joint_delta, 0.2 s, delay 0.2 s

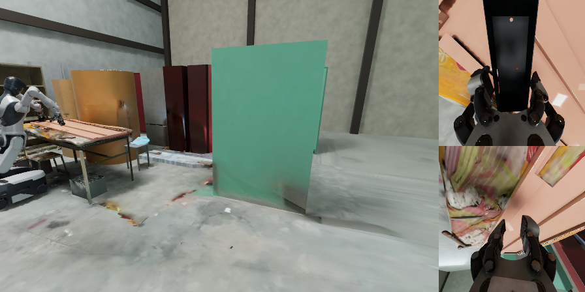R joints 84 -54 -113 -119 -68 -28 -8, 325 -436 119, 17 -5 -98, 90 42 13, 32. L joints 130 60 -100 -88 -96 34 -5, 528 424 136, 36 31 -88, 68 -73 2, 77. Camera -1482 -3700 657, 88 39 -28, 40 -92 0

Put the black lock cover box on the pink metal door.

R510503414524598488534499 L592533457634370590527459
